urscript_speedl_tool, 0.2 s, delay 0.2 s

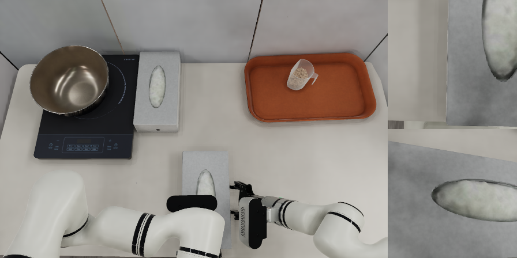R 85 818 122, -47 84 27, 1 -30 95, 59. L -6 780 -14, 0 100 -6, 100 0 0, 60. Camera 858, -3 93 37, 100 3 0

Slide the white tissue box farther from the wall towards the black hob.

speedl(in_tool([0.006, 0.003, 0.004, 0.00, 0.00, 0.00]), a=5) # right
rq_move(1) # right
speedl(in_tool([-0.004, -0.001, 0.031, 0.04, 0.07, 0.05]), a=5) # left
rq_move(0) # left
